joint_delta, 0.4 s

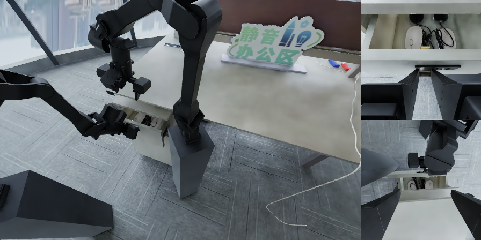R joints 37 86 62 -59 -7 -100, 211 -126 99, 3 17 -99, 68 72 14, 85. L joints -63 139 55 30 -13 -17, 237 -69 -133, 46 -42 -78, -67 -74 0, 15. Camera -266 -167 471, 58 -23 -78, -36 -93 0

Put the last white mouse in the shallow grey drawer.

R461493515474500459501 L500500500500500500485
